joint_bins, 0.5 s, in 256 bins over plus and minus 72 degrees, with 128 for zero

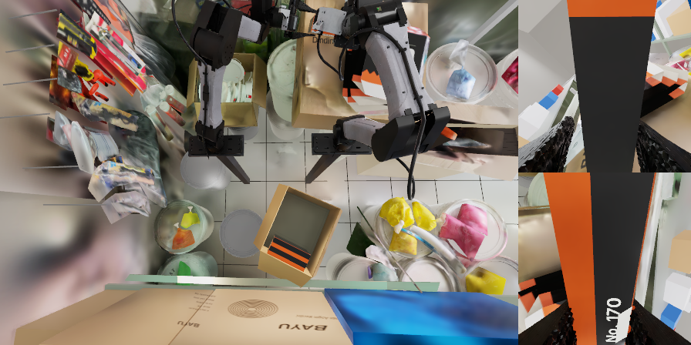R joints 12 61 63 -54 9 -70, 281 -197 231, 62 -3 -78, 77 -18 62, 38. L joints -25 124 71 47 78 46, 354 -122 175, -23 -97 -2, -74 19 -65, 59. Camera -259 4 850, 18 7 -98, 1 -100 -7

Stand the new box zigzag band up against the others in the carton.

138 129 129 121 128 126 93 148 124 124 122 139 134 168
